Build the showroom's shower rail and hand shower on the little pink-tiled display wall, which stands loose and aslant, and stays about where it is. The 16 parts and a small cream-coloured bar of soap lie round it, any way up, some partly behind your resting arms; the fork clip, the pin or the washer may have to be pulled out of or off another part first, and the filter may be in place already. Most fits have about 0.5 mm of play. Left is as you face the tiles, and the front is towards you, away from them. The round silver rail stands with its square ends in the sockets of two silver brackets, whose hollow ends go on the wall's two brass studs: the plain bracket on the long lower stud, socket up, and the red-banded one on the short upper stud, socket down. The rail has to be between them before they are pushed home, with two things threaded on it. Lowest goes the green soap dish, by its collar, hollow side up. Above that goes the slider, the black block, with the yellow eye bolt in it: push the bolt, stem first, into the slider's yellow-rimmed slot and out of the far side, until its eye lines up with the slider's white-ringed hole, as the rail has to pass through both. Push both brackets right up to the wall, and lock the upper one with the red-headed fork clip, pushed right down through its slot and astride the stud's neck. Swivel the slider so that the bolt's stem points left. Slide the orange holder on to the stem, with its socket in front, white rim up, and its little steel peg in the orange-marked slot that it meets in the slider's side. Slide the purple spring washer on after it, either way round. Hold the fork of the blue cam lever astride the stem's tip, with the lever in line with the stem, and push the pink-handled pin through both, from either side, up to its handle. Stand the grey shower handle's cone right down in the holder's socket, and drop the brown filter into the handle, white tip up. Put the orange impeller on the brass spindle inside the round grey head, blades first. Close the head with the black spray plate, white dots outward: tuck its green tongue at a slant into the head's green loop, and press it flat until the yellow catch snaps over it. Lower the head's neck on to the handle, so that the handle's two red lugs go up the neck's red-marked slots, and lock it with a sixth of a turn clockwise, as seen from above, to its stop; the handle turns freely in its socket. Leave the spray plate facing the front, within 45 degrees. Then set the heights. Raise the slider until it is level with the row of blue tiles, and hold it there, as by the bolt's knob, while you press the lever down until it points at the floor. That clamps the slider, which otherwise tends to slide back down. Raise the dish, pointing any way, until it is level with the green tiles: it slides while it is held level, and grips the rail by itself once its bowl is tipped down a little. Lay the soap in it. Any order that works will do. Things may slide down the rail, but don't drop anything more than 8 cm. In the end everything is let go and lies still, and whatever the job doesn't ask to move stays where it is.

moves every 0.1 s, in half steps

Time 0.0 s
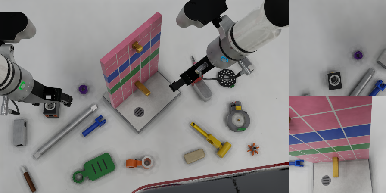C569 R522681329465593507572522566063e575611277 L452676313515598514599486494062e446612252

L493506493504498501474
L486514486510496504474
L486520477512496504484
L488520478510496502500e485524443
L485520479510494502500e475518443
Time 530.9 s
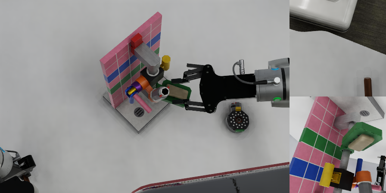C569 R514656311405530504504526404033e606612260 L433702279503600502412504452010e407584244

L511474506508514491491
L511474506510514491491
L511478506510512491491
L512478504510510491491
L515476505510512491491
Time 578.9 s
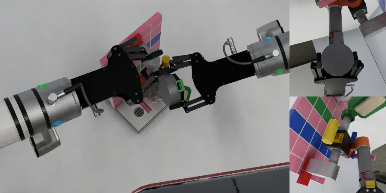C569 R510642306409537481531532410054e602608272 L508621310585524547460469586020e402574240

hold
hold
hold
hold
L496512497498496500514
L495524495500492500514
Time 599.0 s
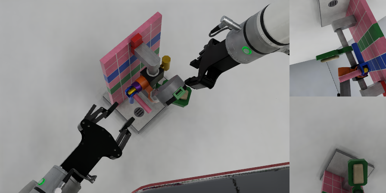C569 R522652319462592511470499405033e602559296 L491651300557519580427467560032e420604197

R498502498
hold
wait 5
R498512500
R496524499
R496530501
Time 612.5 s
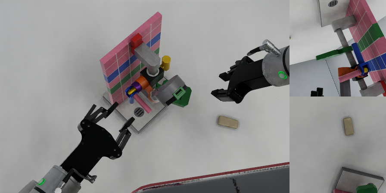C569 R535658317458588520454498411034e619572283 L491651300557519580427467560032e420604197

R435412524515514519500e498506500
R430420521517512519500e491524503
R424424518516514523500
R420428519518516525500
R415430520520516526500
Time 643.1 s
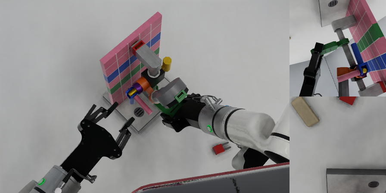C569 R515685313459581542430501428046e595620252 L491651300557519580427467560033e420604197

R496500499500510500490
R494500497500512500490
R494500497500510502490e495500505
R494500497500510502490e500498510
R498500502502508498490
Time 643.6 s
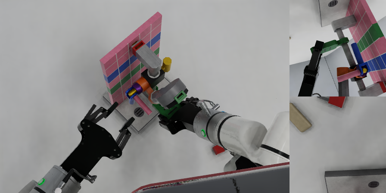C569 R514686312462581545425501434046e593621251 L491651300557519580427467560033e420604197

R496502501502510500490
R494502499500510502490
R496502497500512502490e494500509
R496500499500510500490e497496518
hold
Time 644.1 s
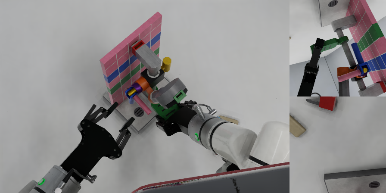C569 R513687312465581547420501440046e591621251 L491651300557519580427467560033e420604197

hold
hold
hold
R500500502504502503490
R500502502507500505490
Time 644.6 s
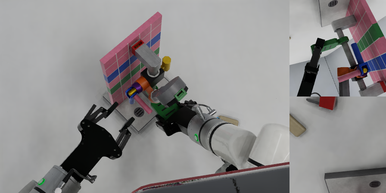C569 R513687312465580549420501440046e591621251 L491651300557519580427467560033e420604197

R500504502505500505490
R502504500506500503490e517494505
R502506500507500505490e519494505
R504504503508498501490
R502504502506498503490
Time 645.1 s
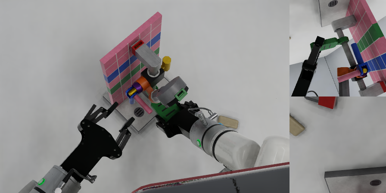C569 R513688312462576552420502440046e594621250 L491651300557519580427467560033e420604197

R500506500505500505490
R502504500506500503490
Re507496505
Re506496511
hold
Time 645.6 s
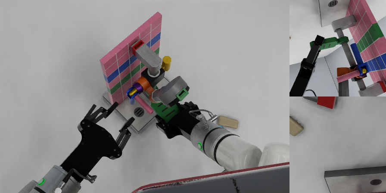C569 R513688312461574554420502440046e596620249 L491651300557519580427467560033e420604197

hold
hold
R500502500500500500514
R500502500500500500512
R500500500500500500510
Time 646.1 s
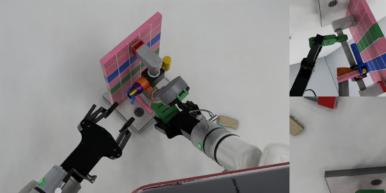C569 R513688312461574555420502440056e596620249 L491651300557519580427467560033e420604197

hold
hold
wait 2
R500480500
R500458500
R500452502502494502500
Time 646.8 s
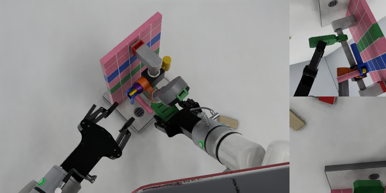C569 R513683312460574554421501439057e598619251 L491651300557519580427467560033e420604197

R501460504501488504500
R504472511503478509500
R500478514504468511500
R507484519506464511500
R507486521508464512500
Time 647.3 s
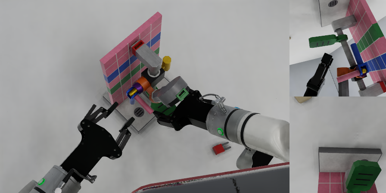C569 R512677313441568543439497421057e610609262 L491651300557519580427467560033e420604197

R509492522508468512500
R507492521508474512500
R505494519507480509500
R503494517507480509500
R501494516507480509500
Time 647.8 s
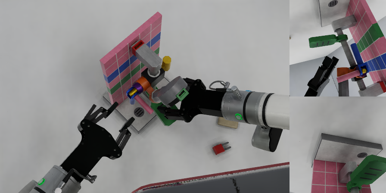C569 R512675317426559532458496410057e615597273 L491651300557519580427467560033e420604197

R503494519507484507500
R500494514507486507500
R498496510505486507500
R498496510505488507500
R498494510505488507500
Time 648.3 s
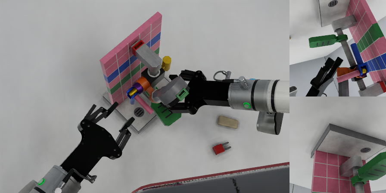C569 R513674320419553525469498405057e612592279 L491651300557519580427467560033e420604197

R499498506503490507500
R497498506505490507500
R495496505505490507500
R496498501501492504500
R496498501501492504500
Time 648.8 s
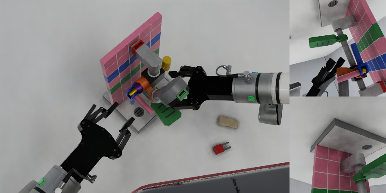C569 R513674321415548520477499403057e609593281 L491651300557519580427467560033e420604197

R495498503503492505500
R495498503505490507500
R496496501505490507500e487522494
R496498501503490507500e485522491
R498498502503490507500
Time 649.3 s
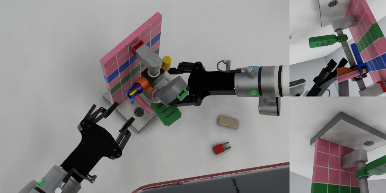C569 R513673322411543515485502401057e606596282 L491651300557519580427467560033e420604197

R498500502503492505500
R494496501503496505500
R494498499
R496500497
hold
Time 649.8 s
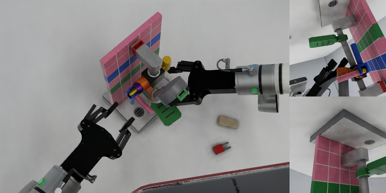C569 R512673323410541513487503401057e603598282 L491651300557519580427467560033e420604197

hold
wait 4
R492504501498500500471
R486506502498498500471
R482506501500498500481
R482506501
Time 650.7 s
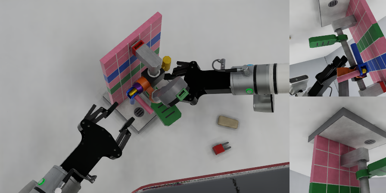C569 R510674323410541512488503401029e600599282 L491651300557519580427467560033e420604197

R484506501
R485506504500498500500
R487506504
R488504500
R488504498e489514494
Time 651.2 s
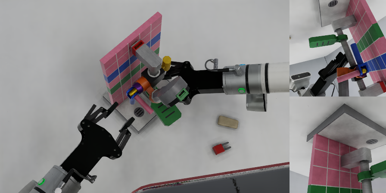C569 R506675324410541512488503401028e597601283 L491651300557519580427467560033e420604197

R490504498e487514494
R492506499498498500500
R494506501
R492504501
R492502497
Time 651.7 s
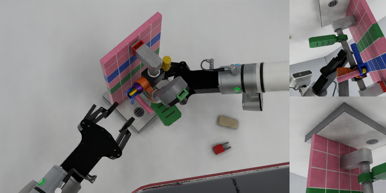C569 R505676324409541511489502401028e594602282 L491651300557519580427467560033e420604197

R492502499
R492502501
R492502501
R494502501
R494502501
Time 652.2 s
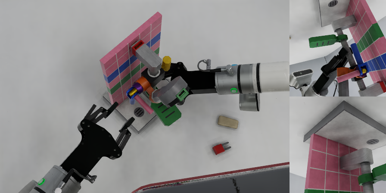C569 R503677324410541511489502401028e592603282 L491651300557519580427467560033e420604197

R494502501
R492502501
R492500501500498502500
R492500501
R494500501
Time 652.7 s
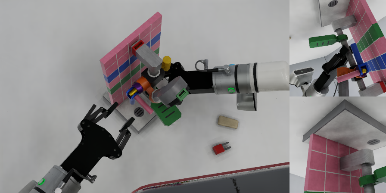C569 R502678324409541510490502401028e589604282 L491651300557519580427467560033e420604197

R496498499
hold
hold
hold
hold
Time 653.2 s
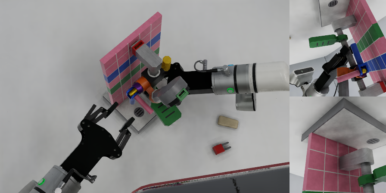C569 R502678324409541510490502400028e589604282 L491651300557519580427467560033e420604197

R500500502500500500472
R500500502500500500472
R498500500500500500484
R498500500500500500485
R500500500500500500485
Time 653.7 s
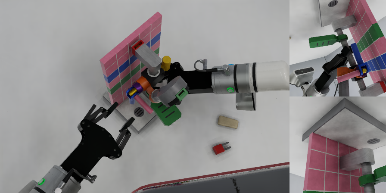C569 R502678324409541510490502400016e589604283 L491651300557519580427467560033e420604197

R500500500500500500485
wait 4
R500498498498500500490
R503498496496500497490
R505496497
R507496495
R505498495
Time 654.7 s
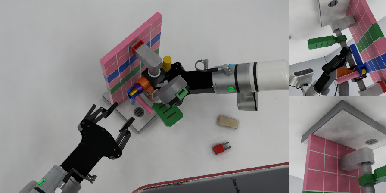C569 R503677323410542509490500400016e591603283 L491651300557519580427467560033e420604197

R505498495
R505498495
R505498495
R505498495
R503498496
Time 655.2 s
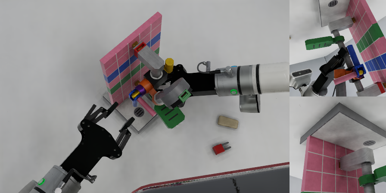C569 R504678322410542509490500400016e593603283 L491651300557519580427467560033e420604197

hold
hold
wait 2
R502498498
R505498497
R505498495
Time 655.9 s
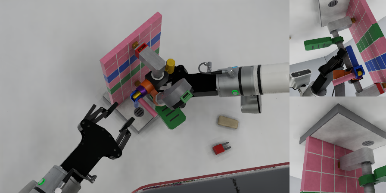C569 R504677322410542509490500400016e594602282 L491651300557519580427467560033e420604197

R503498496
R503498496
R503500496
R505500497
R503500496
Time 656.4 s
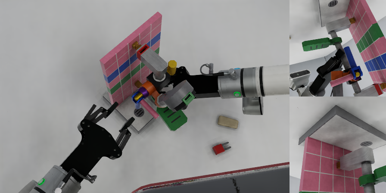C569 R505677321410542509490500400016e595602282 L491651300557519580427467560033e420604197

R503498496
R505498497
R505500495
R503500496e503508492
hold
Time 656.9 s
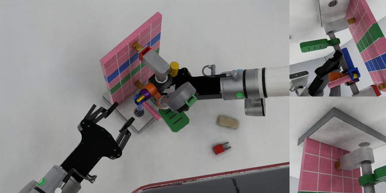C569 R506677320410542509490500400016e597602281 L491651300557519580427467560033e420604197

hold
hold
hold
R500498500
R500496500
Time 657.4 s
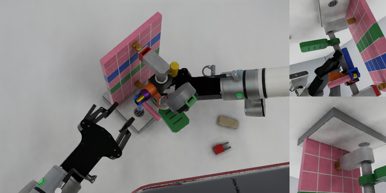C569 R506677320410542509490500400016e597602281 L491651300557519580427467560033e420604197

R500492500
R500492502
R500492502
R502494502
R502494500
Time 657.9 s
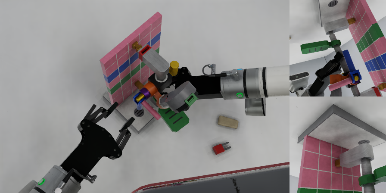C569 R506676320410542509490500400016e598602281 L491651300557519580427467560033e420604197

R502492500
R500492500
R502492502
R502494500
R500496500
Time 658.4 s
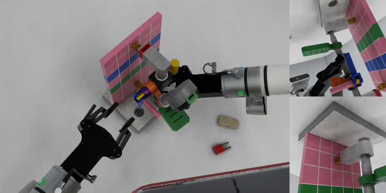C569 R506674320410542509490500400016e600601281 L491651300557519580427467560033e420604197

R500494500
R502494500
R502492500
R502494500
R500492500
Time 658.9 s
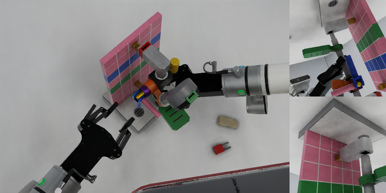C569 R506673320410542509490500400016e601600281 L491651300557519580427467560033e420604197

R502496500
R502494500
R502494500
R500492500
R500494500
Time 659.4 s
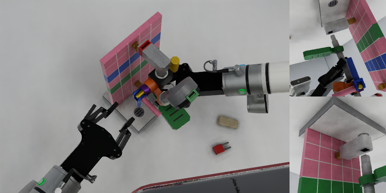C569 R506672320410542509490500400016e602599282 L491651300557519580427467560033e420604197

R502494500
R502494500
hold
hold
hold
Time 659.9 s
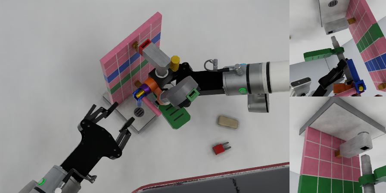C569 R506671320410542509490500400016e603598282 L491651300557519580427467560033e420604197

hold
R504496501498506502490
R508494503498510502490
R513492506498514500490
R515492509496516499490
R515490507496518499490
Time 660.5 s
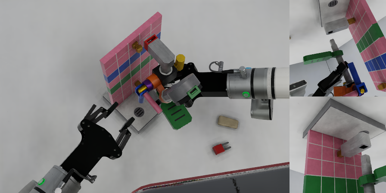C569 R508669321411542517480497402016e608597278 L491651300557519580427467560033e420604197

R517490507496520499490
R517488507496520499490
R519490509494522499490
R521488510494524501490
R521488508494524501490
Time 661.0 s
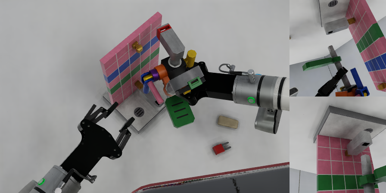C569 R512666323416543532461492408016e616598271 L491651300557519580427467560033e420604197

R521488508494524499490
R519488507494526499490
R519488509494526501490
R519490507494526501490
R517488509494528501490
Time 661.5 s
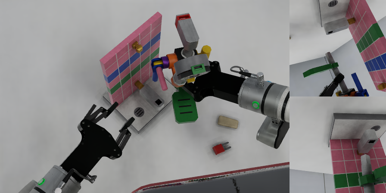C569 R518664326426546549440488421016e620601260 L491651300557519580427467560033e420604197

R513488508494528501490
R512488510494528501490 L508504503498500498500
R512488510494526501490 L517508509497498493500
R510490512494526501490 L524512512495498491500
R510490512494528501490e460544447 L526512513495498491500
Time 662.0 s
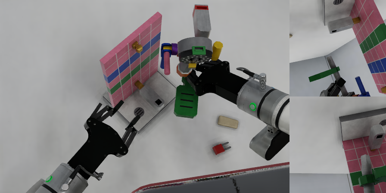C569 R523662329440550562423484439016e616609248 L494653301557519580425471560033e422607198

R508488513496528501490e452544445 L524512512495500491500
R506490511493526503490 L524512512495500491500
R508490513494524501490 L524510512495498491500
R508490515496524501490 L526508513495498491500
R506490515496524501490e441530468 L524510512495498491500
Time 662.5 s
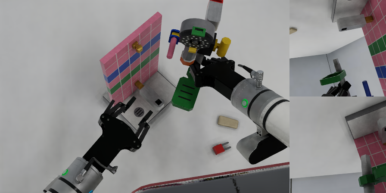C569 R526661332456554571411481459016e605618240 L499656304558518580423480560033e426611202

R506490513496522501490e442526474 L524510512495500491500
R504490513497522504490 L524510512495500491500
R504490513498520502490 L522508512497498491500
R500492510498512502490e484506511 L517506507497498493500
R499492508500508502490e497502520 L515506507497500493500
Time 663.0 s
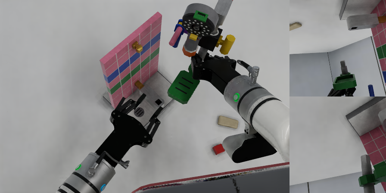C569 R527661334466557575406477475016e594622237 L504658307558517580421487560033e430614205

R502492511503508496490 L515508509497500493500
R507494509500510498490 L517506507
R499494508500508500490e496500522 L517504507499500494500
R501494508500508500490e505498529 L515506507497500493500
R503492509 L513504506
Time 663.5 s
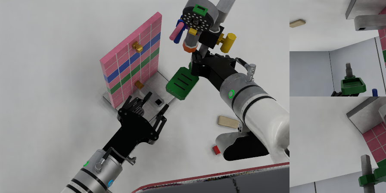C569 R528660335472558577404477482016e593622241 L507660308558516580420492560033e432616208

R505494509500504498490 L513502506499500496500
R503496507 L512506504
R497494504e512494526 L512504504499500496500
R500494502e519492532 L510502504
R503494507505498495490 L510502504498500498500
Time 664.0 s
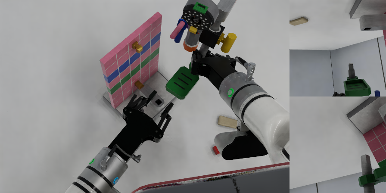C569 R529660336474559577404478484016e595621245 L509661310559515580420494560033e434617210

R503494507 L510502504496498497500
R498496502 L508504503
Re517490529 L506502503499500496500
Re521488532 L503502505
R504498503 L506500503
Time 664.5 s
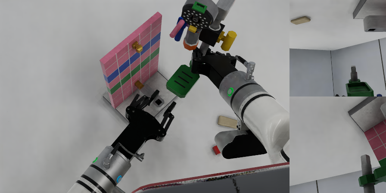C569 R529660336474558577404479483016e597620248 L511662310559515580420497560033e435618210

R502500500 L506500503
L506502503
Re512492522 L506502503498500498500
Re512490524 L506500503
R504498503 L506502503
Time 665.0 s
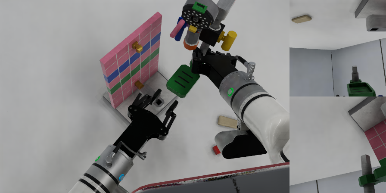C569 R529659336474558577404479483016e598619250 L512662311559515579420498560033e436618211

L506502501500498498500
L506502503
L504502503498500498500
L504502503
Re507492517
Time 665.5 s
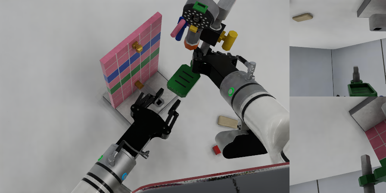C569 R529660336474558577404478484016e598619251 L513663311559515580420499559033e437619212

Re507494517
hold
hold
hold
hold
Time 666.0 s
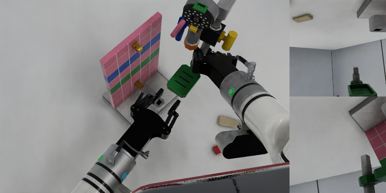C569 R529659336474558577404478484016e599618252 L513663311559515580420499559033e437619212

hold
hold
hold
hold
L507502507500500498526
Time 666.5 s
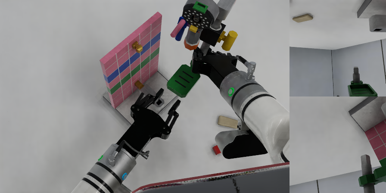C569 R529659336474558577404478483016e599618252 L513663312559515580420500559037e437619212

L512502514500500498526
L512498514500500500516
L510498514
L508500513
L508500513
